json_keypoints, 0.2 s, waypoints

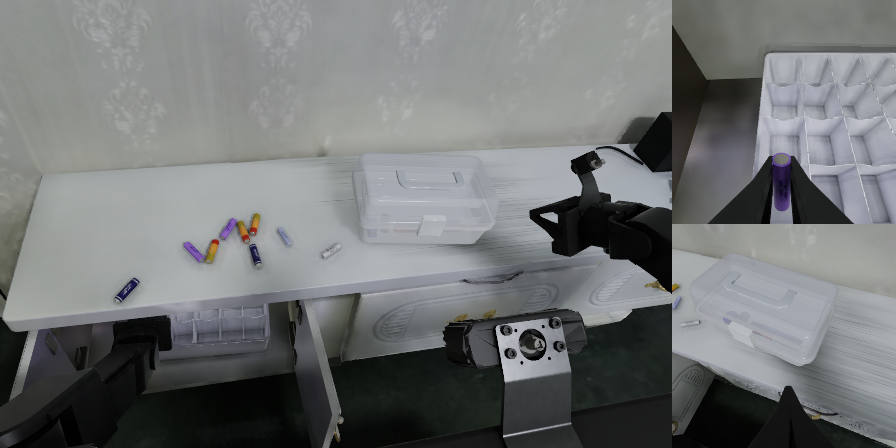R 506 -286 517, 77 27 -58, 34 -94 1, 0. L 649 361 123, 84 -4 -53, -5 -100 -1, 12. Base. Camera 81 193 1022, 64 -23 -73, -20 -97 12
{"right": {"points": [413.7, -318.5, 586.6, 502.8, -276.4, 517.3, 509.5, -295.2, 517.4]}, "left": {"points": [547.6, 365.6, 187.0, 648.1, 344.8, 122.7, 649.7, 376.9, 122.9]}, "base": [0.0, 0.0, 0.000]}

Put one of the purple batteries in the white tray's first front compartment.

{"right": {"points": [413.6, -318.7, 586.5, 502.7, -276.7, 517.2, 509.4, -295.5, 517.4]}, "left": {"points": [557.6, 365.7, 187.5, 648.5, 350.9, 109.9, 649.6, 370.8, 109.9]}}
